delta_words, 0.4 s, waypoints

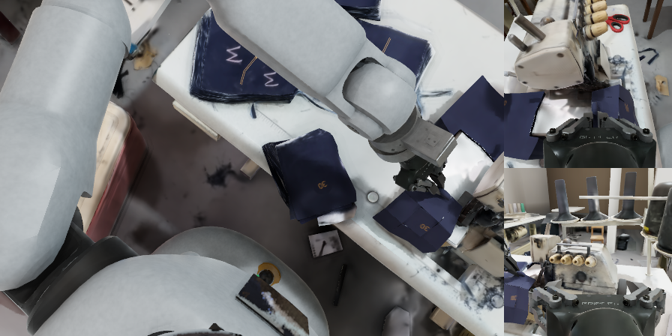R 425 836 -93, 42 27 87, 90 1 -44, 102. L 307 911 136, 53 80 -28, -61 13 -78, 9. Camera 1043, 0 98 19, 100 0 0

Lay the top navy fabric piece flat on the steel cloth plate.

L right 46 down 17 away 61 tipnear 2 ccw 1 tipleft 2 close 9
